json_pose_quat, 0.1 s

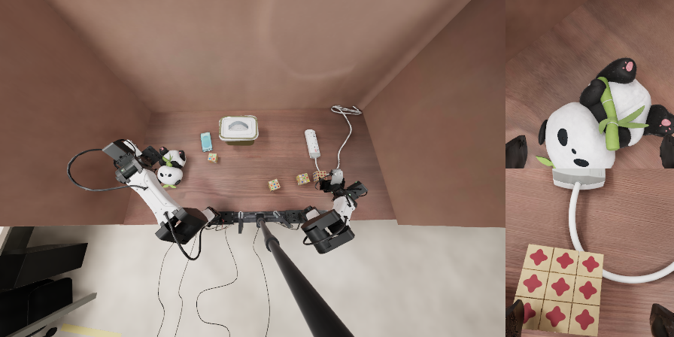R 215 -398 78, 71 -3 -70, 5 -99 9, 73. L 274 533 272, 45 46 -76, 72 -69 0, 82. Camera 26 45 891, 30 -1 -95, -1 -100 0
{"right": {"position": [0.215, -0.398, 0.078], "rotation": [0.035, 0.922, 0.040, 0.383], "gripper": 0.073}, "left": {"position": [0.274, 0.533, 0.272], "rotation": [0.134, -0.864, -0.367, -0.317], "gripper": 0.082}}

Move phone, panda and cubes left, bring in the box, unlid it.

{"right": {"gripper": 0.074}, "left": {"position": [0.274, 0.533, 0.273], "gripper": 0.080}}
